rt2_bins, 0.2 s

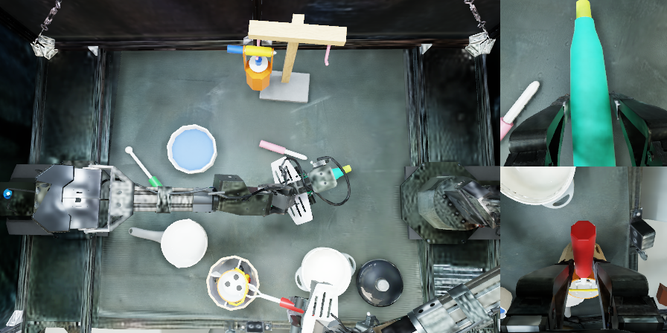R -216 -77 154, 5 29 -96, -98 21 2, 17. L 43 -129 44, 20 -54 -81, -93 -38 3, 41. Camera -3 -5 843, 11 3 -99, 1 -100 -3

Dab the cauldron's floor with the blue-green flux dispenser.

0 128 128 128 128 128 128 255 128 128 121 129 129 129 255
